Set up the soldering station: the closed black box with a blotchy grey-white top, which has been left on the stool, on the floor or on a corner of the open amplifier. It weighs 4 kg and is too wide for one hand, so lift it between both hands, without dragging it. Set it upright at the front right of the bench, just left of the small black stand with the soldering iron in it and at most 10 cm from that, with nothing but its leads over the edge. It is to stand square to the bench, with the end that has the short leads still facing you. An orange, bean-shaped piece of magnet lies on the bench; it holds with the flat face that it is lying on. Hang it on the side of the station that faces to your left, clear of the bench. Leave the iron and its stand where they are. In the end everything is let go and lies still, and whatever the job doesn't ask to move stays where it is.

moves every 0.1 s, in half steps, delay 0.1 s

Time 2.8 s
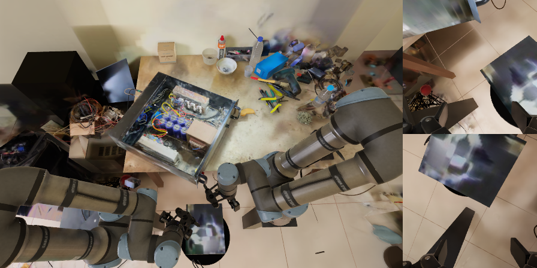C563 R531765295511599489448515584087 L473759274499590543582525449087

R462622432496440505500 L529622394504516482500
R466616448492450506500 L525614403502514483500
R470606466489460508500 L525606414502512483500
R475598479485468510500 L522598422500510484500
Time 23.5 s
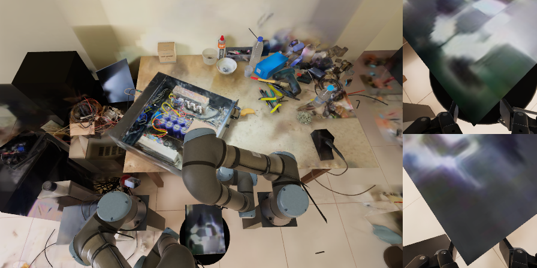C563 R522818298493594467416512552062 L484818241527586543578506438061

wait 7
R500498500 L501500502
R499498498
hold
hold
hold
hold
hold
hold
R499500498 L501500502
R498500496
hold
hold
hold
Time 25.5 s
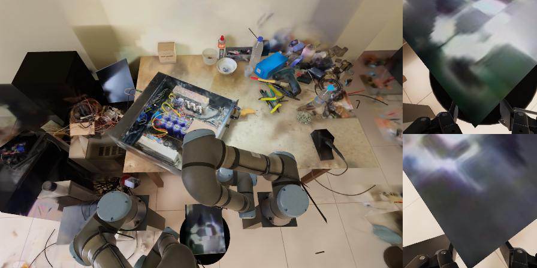C563 R522818297493594467416512553062 L485819241527587542578506438062

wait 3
L502500504
R498500496 L502500504
R498500496 L502500504
R498500496 L500500504
R498500496
R498500496
R498500496
R498498496
R498498496
R496498497
R496498497500500500473 L500500504500500500474
R496498497500500500473 L500500504500500500474
R495498496498500501473 L500500504500500500474
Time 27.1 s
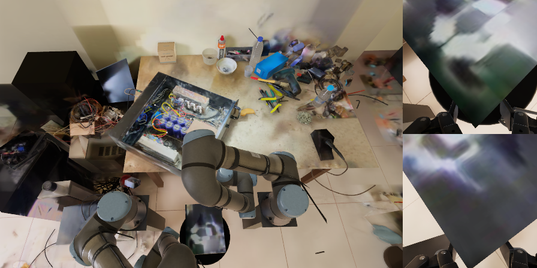C563 R522818297493594467416512553062 L485819241527587542578506438062

R495498496
R495498496
R494498494
R494498494
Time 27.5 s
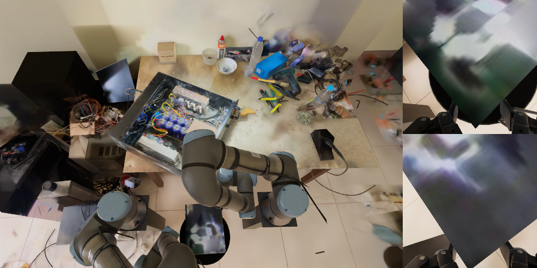C563 R522818297493594467416512553062 L485819241527587542578506438062

R494498494
R495498496
R494498494 L502498504
R494498494
R494498494
R494498494
R494498494 L502498504
R494498494 L502498504
R495498496 L502498504
R495498496 L502498504
R495498496 L502498504
R495498496 L502498504
R495498496 L502498504
R495496496 L502496504
R494496494 L502494504
R494490494 L502490504
R494486494 L502484504
R494476492 L502476504
R494468492 L502468504
R493454490 L500452500
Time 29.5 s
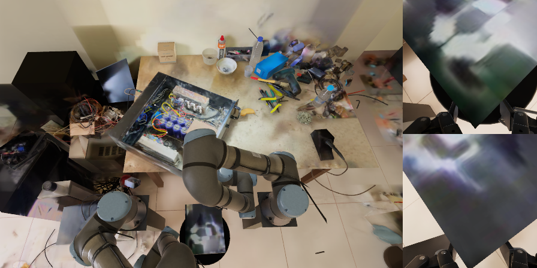C563 R522817297493594467416512553062 L484817241526587542578506438062

R489440488 L499438498
R488440486 L496438497
R487442484 L495440496
R489458488 L498456496
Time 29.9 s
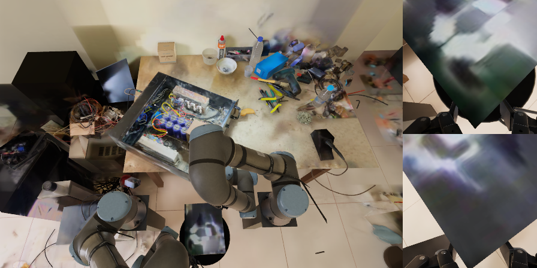C563 R521810297493594467416513553062 L484811241526587542578507438061

R492470489 L500470500
R493482490 L501480502
R494488492 L504488503
R494492494 L504492503
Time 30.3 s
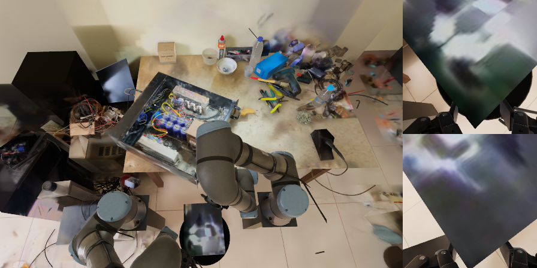C563 R521808296493594467416513553062 L483808240526587542578507438061

R494494494 L504494503
R494496494 L504494503
R494496494 L504494503
R494496494 L504494503
R494496494 L505494504
R494496494 L505494504
R494496494 L505494504
R495496487 L505492497
R495494482 L504492491
R493492470 L505490479
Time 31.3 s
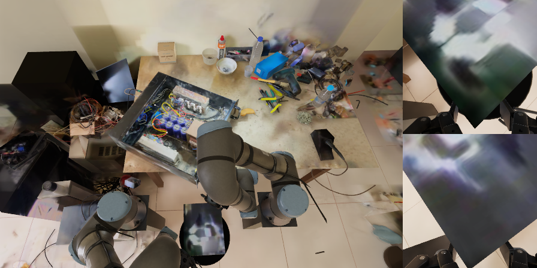C563 R521807296493594467416513553062 L483808240526587542578507438061

R493490461 L504488469
R493488454 L503486462
R493490456 L504488466
R492486455 L502484465
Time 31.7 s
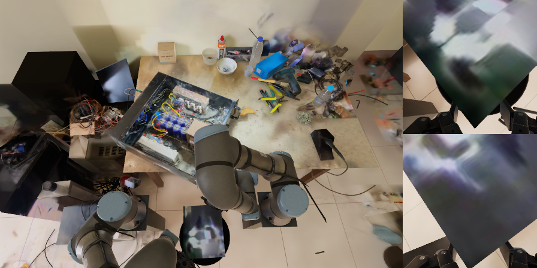C563 R520806292493594467416513553062 L483807236526587542578507438061

R489484454 L499482464
R486482453 L497480461
R485480451 L496478459
R483478450 L495476457
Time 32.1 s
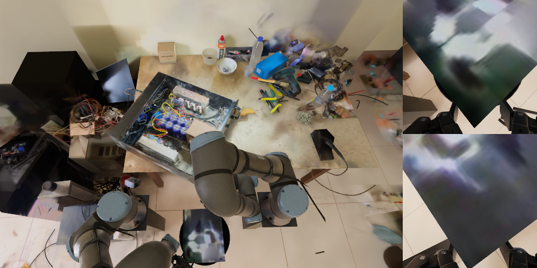C563 R520805287494594467416513553062 L482806231526587542578507438061

R483476448 L495476457
R484478452 L495478462
R470454444 L481454451
R454430434 L465430444
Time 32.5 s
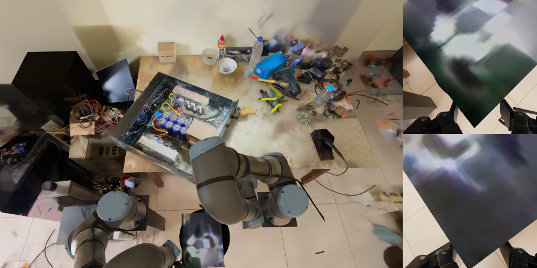C563 R519803282494594467416513553062 L481803226526587542578507438061

R443398444 L455398454
R434374458 L446374467
R444356480 L454356490
R454344499 L464346510
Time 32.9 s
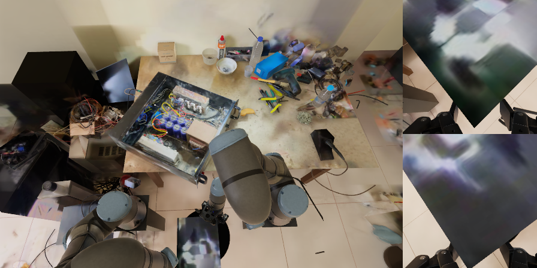C563 R514794277494594467416513553062 L476794221526587542578507438061

R474336511 L484340522
R492334518 L502338529
R513332520 L523338531
R529334521 L538338532
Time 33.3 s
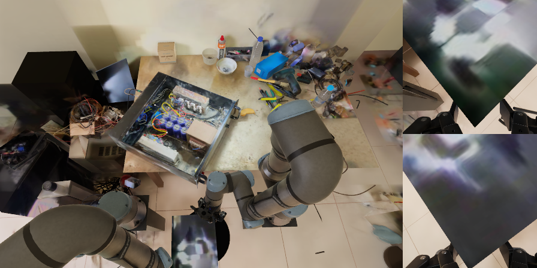C563 R510773279494594468416513553061 L473773223526587542578507438061

R544338519 L553340531
R555340518 L563342530
R562344519 L572344529
R569346520 L578346531
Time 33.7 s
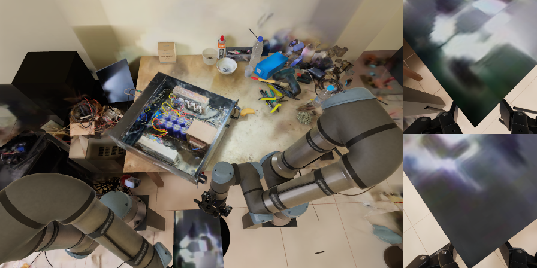C563 R516755282494594468416513553061 L479755226526587542578507438061

R573350522 L584350534
R577350525 L586350538
R579354528 L588352542
R580354532 L590354545
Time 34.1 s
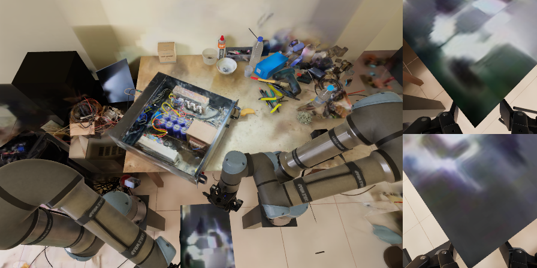C563 R524740285494594468416513553061 L487740229525587542578507438061

R582356538 L591356551
R582358543 L590356558
R580360552 L588358567
R579362560 L585360575
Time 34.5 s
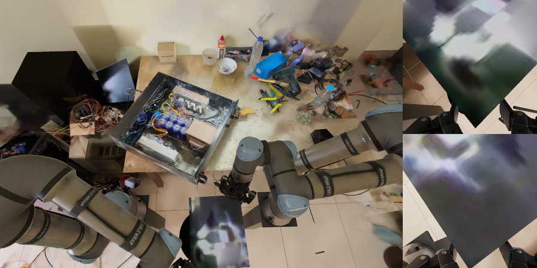C563 R536722291494594468416513553061 L498722235525587542578507438060

R575366569 L581364584
R571370578 L578368590
R568374586 L573372599
R563380593 L570376606
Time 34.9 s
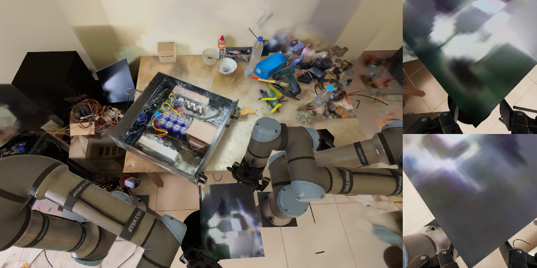C563 R545706300494594468416512553061 L507707244525587542578507438060

R561386601 L566382615
R557392608 L562388621
R546412591 L552408606
R535432574 L541426589
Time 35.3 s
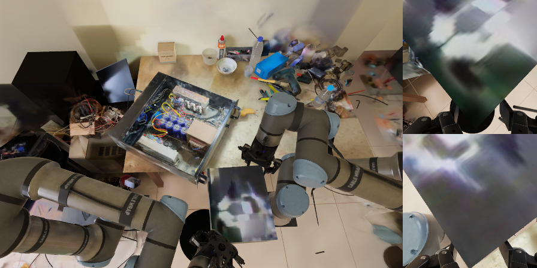C563 R552695312494594467416513553061 L514696255525587542578507438060

R527450558 L531442572
R520460546 L525452559
R517466541 L522456554
R515468537 L520460550
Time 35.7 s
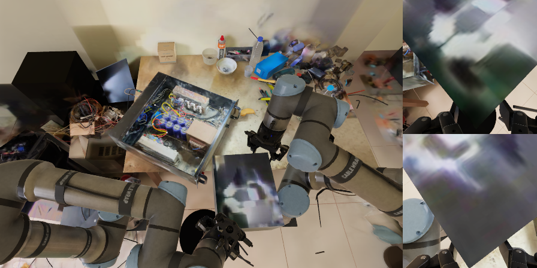C563 R556688320493594467416513553061 L518690264525587541578507437060

R513472534 L517462545
R513474534 L517464545
R512476535498502501490 L517464545
R513476536 L518466547
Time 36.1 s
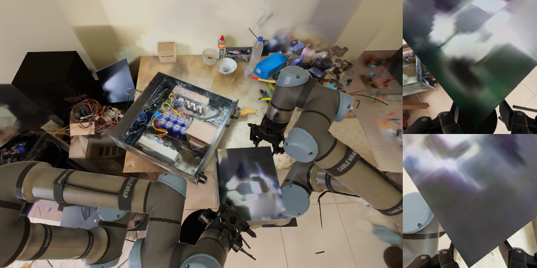C563 R558685325493594467416512553060 L520687269525587541578507437060

R513476536 L521464548
R514476538 L521464548
R514476538 L521464548
R512478535 L521466543
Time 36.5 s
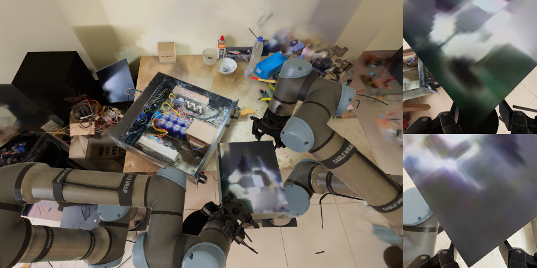C563 R560683330493594467416513553060 L522685274525587541578507438059

R513478536 L521466543
R513478536 L522466545503500496490
R514478538 L523468547
R514480538 L523468547
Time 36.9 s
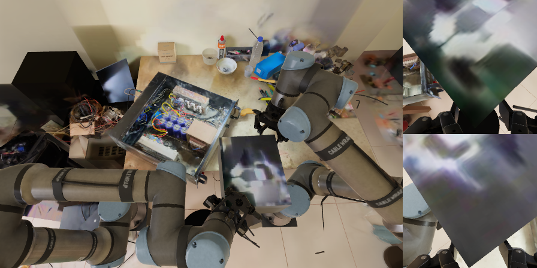C563 R562680335493594467416513553060 L524682279525587542578507438059

R515480537 L524468549
R516480539 L524468549
R514482535 L522470545
R514482535 L522470545
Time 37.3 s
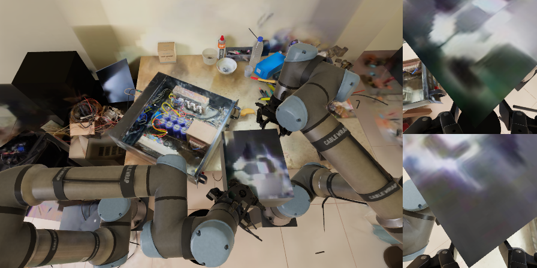C563 R565678340493594467416513553060 L526680284525587542578508437059

R514482535 L522472545
R515482537 L523472547
R516482539 L524472549
R516484539 L524472549
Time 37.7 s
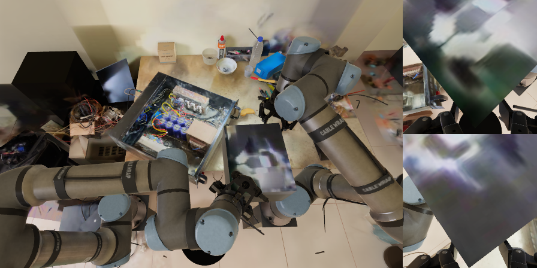C563 R567676345493594467416513553060 L528678289525587542578508437059

R516484539 L525472550
R514484535 L523472547
R515486537 L523474547
R517486536 L524474546
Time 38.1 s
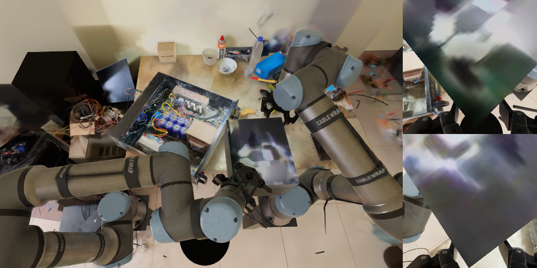C563 R569675349493594467416513553060 L530677293525587542577508437059

R518486538 L525474548
R518486538 L525474548
R519486540 L526474549
R519488540 L526476549
